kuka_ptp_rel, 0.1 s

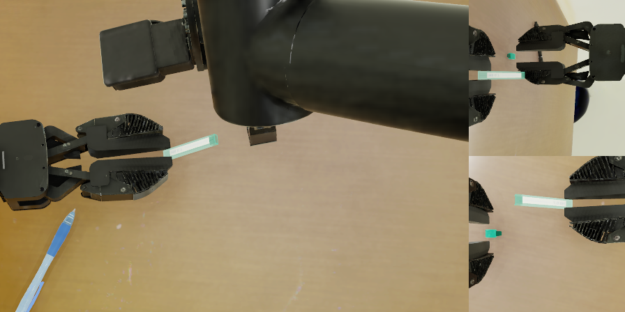R joints -71 -22 105 -87 -20 46 42, 412 -45 26, -3 14 -99, 97 24 0, 20. L joints -6 25 -28 -62 11 -27 -56, 355 53 37, 22 -93 -30, -97 -23 0, 10. Camera 156 -196 846, 24 20 -95, 9 -98 -18

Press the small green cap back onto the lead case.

R: PTP_REL {A1 0.24, A2 0.12, A3 0.05, A4 0.53, A5 0.16, A6 -0.37, A7 -0.07}
R: GRIP(20.8)
L: PTP_REL {A1 0.88, A2 1.51, A3 -0.45, A4 -5.79, A5 -1.88, A6 6.53, A7 1.93}
L: GRIP(5.8)
